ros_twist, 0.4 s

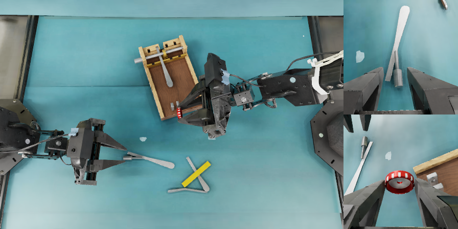R 44 -23 86, -14 86 -49, 96 1 -26, 28. L -52 128 44, -5 -82 -58, -100 6 0, 25. Camera -134 -1 685, 28 1 -96, 1 -100 0

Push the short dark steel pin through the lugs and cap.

right_twist: {linear: {x: 0.049, y: 0.011, z: 0.007}, angular: {x: 0.33, y: -0.26, z: 0.29}}
right_gripper: {position: 0.000}
left_twist: {linear: {x: 0.000, y: 0.000, z: 0.000}, angular: {x: 0.00, y: 0.00, z: 0.00}}
left_gripper: {position: 0.025}
